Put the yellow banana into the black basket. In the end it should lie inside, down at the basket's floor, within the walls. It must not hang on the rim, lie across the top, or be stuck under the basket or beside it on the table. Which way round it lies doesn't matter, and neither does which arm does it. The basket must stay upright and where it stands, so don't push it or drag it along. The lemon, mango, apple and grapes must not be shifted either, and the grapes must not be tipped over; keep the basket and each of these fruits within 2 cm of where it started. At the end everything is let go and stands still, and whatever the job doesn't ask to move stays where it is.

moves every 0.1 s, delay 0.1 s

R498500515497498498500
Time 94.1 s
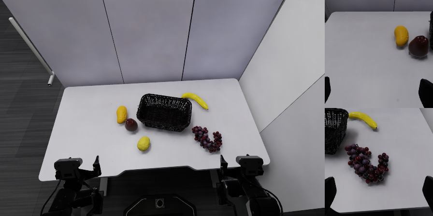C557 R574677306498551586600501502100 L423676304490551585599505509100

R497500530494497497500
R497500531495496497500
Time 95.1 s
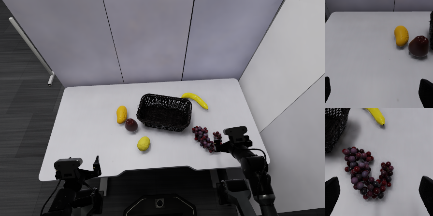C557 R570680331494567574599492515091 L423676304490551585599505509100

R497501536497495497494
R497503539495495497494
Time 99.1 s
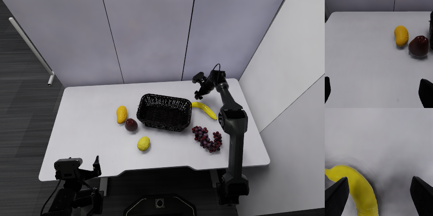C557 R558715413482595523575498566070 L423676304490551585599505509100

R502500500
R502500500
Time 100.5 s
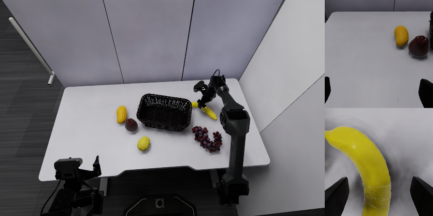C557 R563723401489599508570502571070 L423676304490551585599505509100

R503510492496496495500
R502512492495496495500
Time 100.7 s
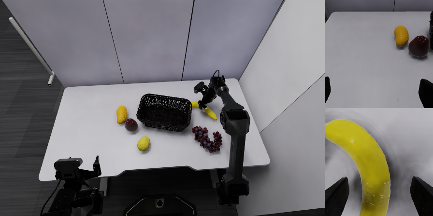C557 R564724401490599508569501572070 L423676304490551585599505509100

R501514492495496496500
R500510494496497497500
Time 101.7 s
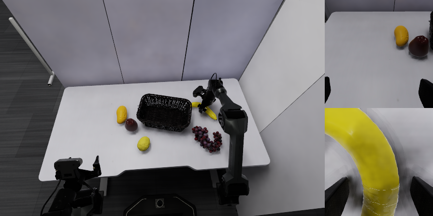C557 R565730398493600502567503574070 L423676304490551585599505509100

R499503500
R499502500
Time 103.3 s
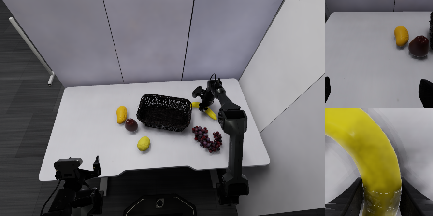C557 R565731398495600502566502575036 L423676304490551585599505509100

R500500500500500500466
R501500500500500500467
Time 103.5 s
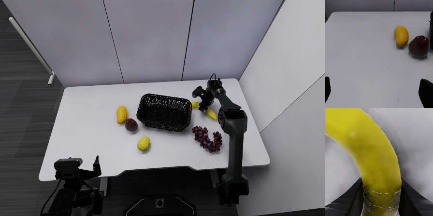C557 R565731398495600502566502575034 L423676304490551585599505509100

R501500500500500500467
R500500500
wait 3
R508494507502499500490
R516488514504499500490
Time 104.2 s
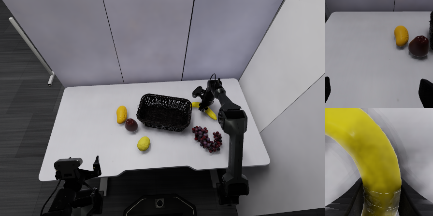C557 R565731398495600502566502575033 L423676304490551585599505509100

R520467517509496499490
R521449518513494498490
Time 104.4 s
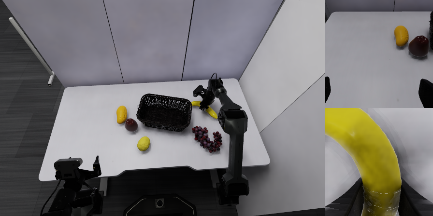C557 R567729401494600505565500576033 L423676304490551585599505509100

R510435512515491497490
R499424510516490496490
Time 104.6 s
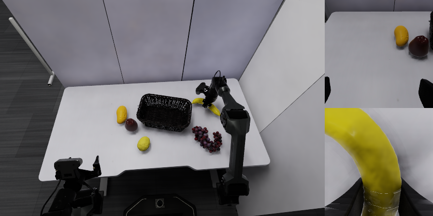C557 R570723403495599511563495578033 L423676304490551585599505509100

R479429503514490497490
R464438496511489497490
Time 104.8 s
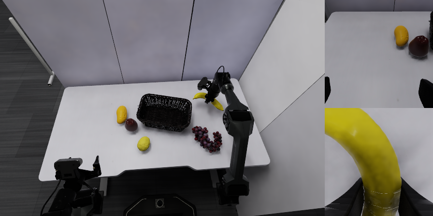C557 R570711405496598520559487580033 L423676304490551585599505509100

R453458491507490498490
R452474488504491498490
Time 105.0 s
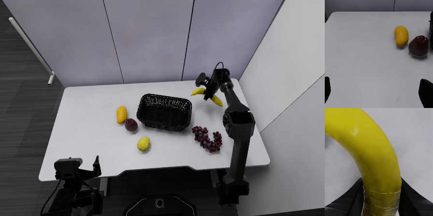C557 R564702405496597526553480582033 L423676304490551585599505509100

R456485486502493499490
R471490490501496499490
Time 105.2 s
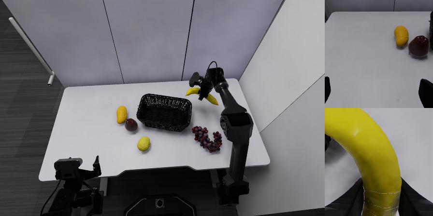C557 R555699403495596527548479585033 L423676304490551585599505509100

R473491492502496499490
R469491492502496499490
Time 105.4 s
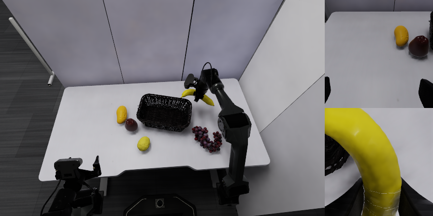C557 R550699400495596526545479587033 L423676304490551585599505509100

R461492490502495499490
R469492493502496500490
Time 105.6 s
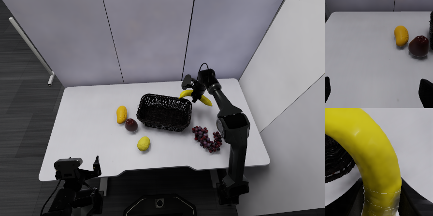C557 R545699399495596526543478588033 L423676304490551585599505509100

R468492493503496500490
R467492492503496499490
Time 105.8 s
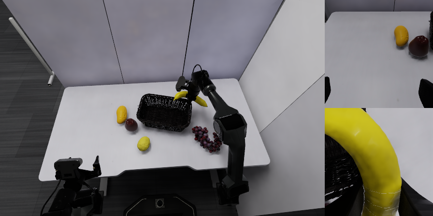C557 R539699397495596526539478589033 L423676304490551585599505509100

R461492491504495499490
R470491493503496500490
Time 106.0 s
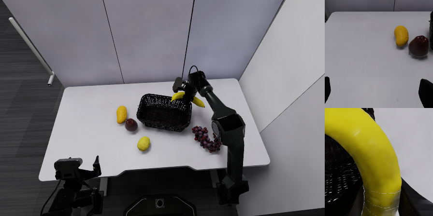C557 R534699396495596527537477590033 L423676304490551585599505509100

R469491494503496500490
R467491494504496500490
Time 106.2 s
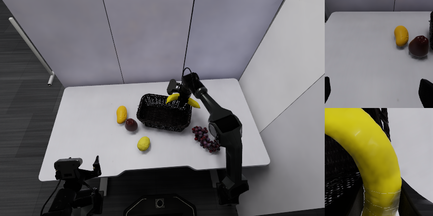C557 R528699394495596527533476591033 L423676304490551585599505509100

R463492493504495500490
R469494494503496500490
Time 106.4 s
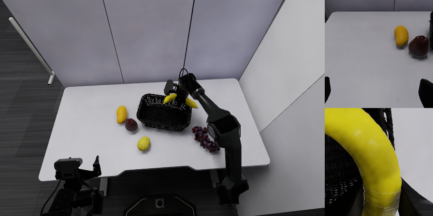C557 R523698392495596529531474592033 L423676304490551585599505509100

R473495496503497500490
R478495497503498500490
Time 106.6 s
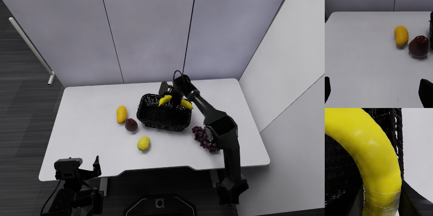C557 R517698390494595529527473592033 L423676304490551585599505509100

R481495498503498500490
R482496498503498500490
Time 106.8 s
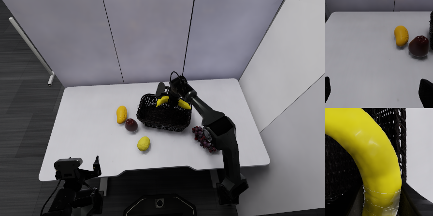C557 R514698390494595530526472592033 L423676304490551585599505509100

R485496499
R487496500
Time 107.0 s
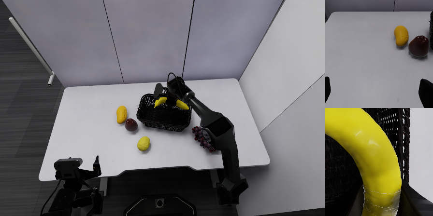C557 R512698389494595531524471593033 L423676304490551585599505509100

R489495501502499501490
R490495501
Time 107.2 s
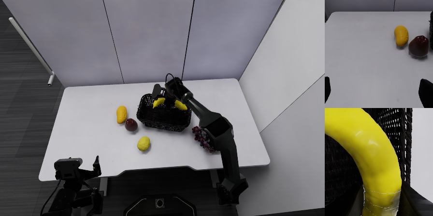C557 R510698388494595531524471593033 L423676304490551585599505509100

R490495500
R490496499502499500490
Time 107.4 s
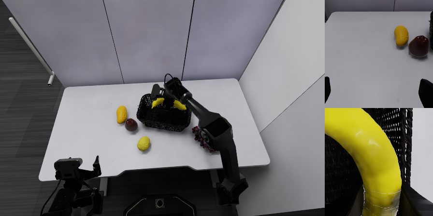C557 R508698388493594532523470593033 L423676304490551585599505509100

R494496499
R496496500
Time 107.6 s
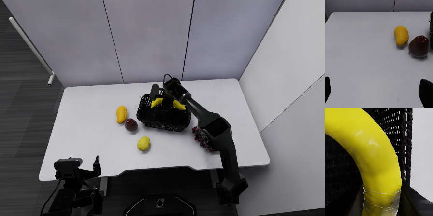C557 R507698388493594532523470593033 L423676304490551585599505509100

R498497501
R499497501
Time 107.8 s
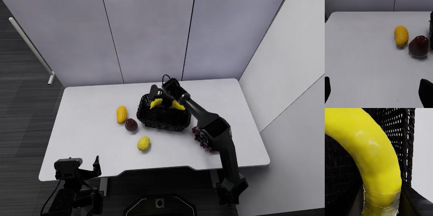C557 R506698388493594533522469593033 L423676304490551585599505509100

R499496502
R499497502
R499497501
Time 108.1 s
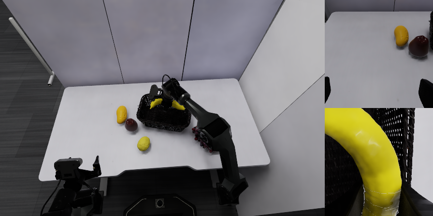C557 R506697388493594533522469593033 L423676304490551585599505509100

R500498500
hold
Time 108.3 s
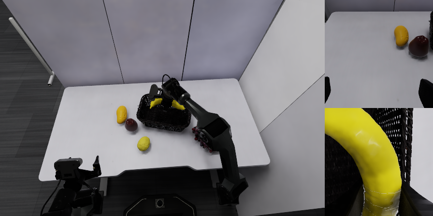C557 R506697388493594533522469592033 L423676304490551585599505509100

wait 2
R499512500498500499490
R498526501496500498490
R497539502494500496490
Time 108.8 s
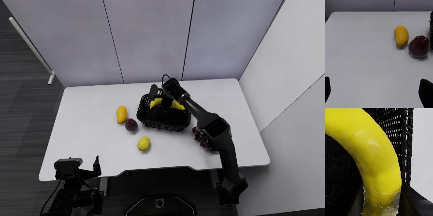C557 R506698388493594533522470593033 L423676304490551585599505509100

R496546503493500495490
R496541503494500496490
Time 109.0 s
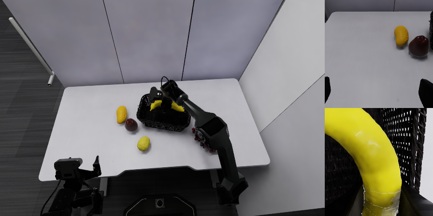C557 R506705388496596529522473594033 L423676304490551585599505509100

R497537502495500497490
R497531502495500497490
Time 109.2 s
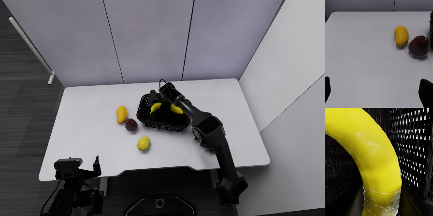C557 R506712389499597525521475595033 L423676304490551585599505509100

R497527502496500498490
R497523501497500498490
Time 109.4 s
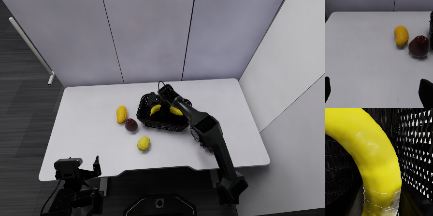C557 R505717389500597523521477595033 L423676304490551585599505509100

R499517499497500498490
R499514499
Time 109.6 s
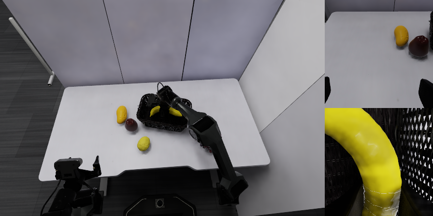C557 R505721389501598522521478595033 L423676304490551585599505509100

R500512500
R500511499
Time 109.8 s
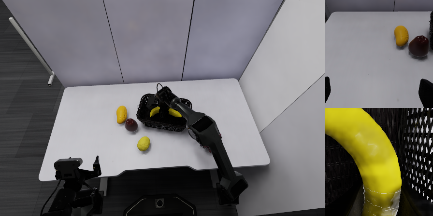C557 R504723389502598521520479596033 L423676304490551585599505509100

R500511500
R499512500499500499490
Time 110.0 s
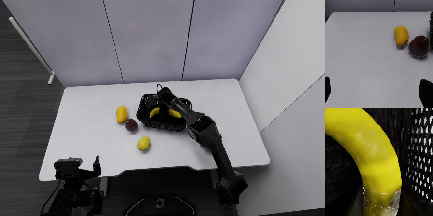C557 R504724389502598521521479596033 L423676304490551585599505509100

R500513500
R500512499
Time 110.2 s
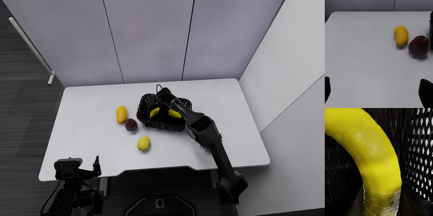C557 R504726389503598520521480596033 L423676304490551585599505509100

R500507500
R499504500
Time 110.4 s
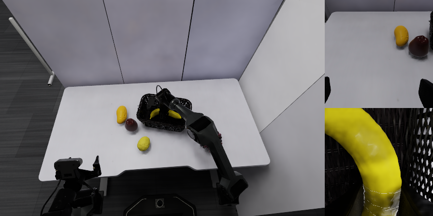C557 R505727389503598520521480596033 L423676304490551585599505509100

R499504500
R500504500
R500504500
R500504500
R500503499
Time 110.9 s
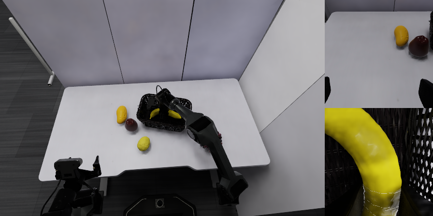C557 R504727389503598520521480596033 L423676304490551585599505509100

R500503499
R500503499
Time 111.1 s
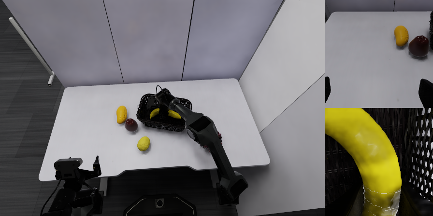C557 R504727389503598520521480596033 L423676304490551585599505509100

R501502499
R501502499
R501502499
R501502499
R501502499
R500502499
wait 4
R501501499499500500525
R501501500499500500526
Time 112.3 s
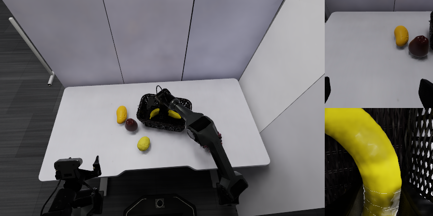C557 R504727389503598520521480596035 L423676304490551585599505509100

R500501499499500500521
R499497500
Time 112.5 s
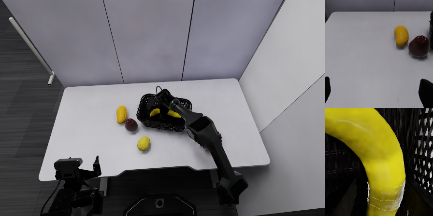C557 R505728389503598520521480596055 L423676304490551585599505509100

R499498499
R499498499
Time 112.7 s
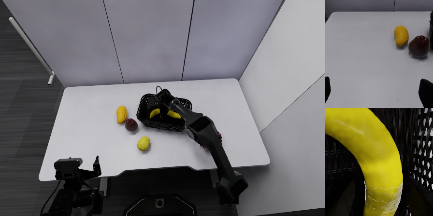C557 R505728389503598520521480596057 L423676304490551585599505509100

R499498500
R499484499501500501500
R498471497503500502500
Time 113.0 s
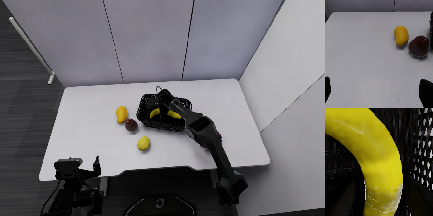C557 R505728389504598520520480596057 L423676304490551585599505509100

R499451495506500504500
R500434493509500506500
